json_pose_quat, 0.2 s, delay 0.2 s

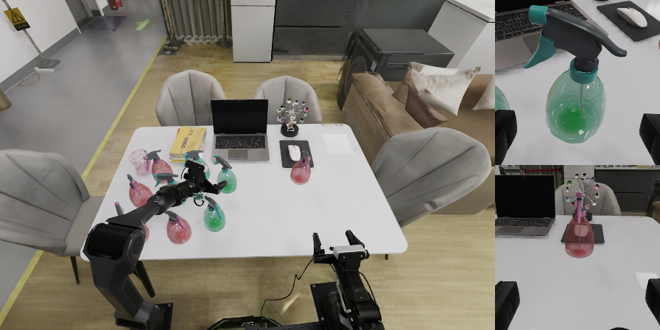R 178 -282 172, 99 3 -14, 3 -100 2, 89. L 445 109 146, 69 -51 -52, -56 -82 8, 90. Camera -115 0 864, 66 -3 -75, -5 -100 0
{"right": {"position": [0.178, -0.282, 0.172], "rotation": [0.003, -0.753, -0.017, -0.657], "gripper": 0.089}, "left": {"position": [0.445, 0.109, 0.146], "rotation": [0.176, 0.837, -0.239, 0.460], "gripper": 0.090}}

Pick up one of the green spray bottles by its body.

{"left": {"position": [0.459, 0.101, 0.150], "rotation": [0.171, 0.823, -0.280, 0.463]}}
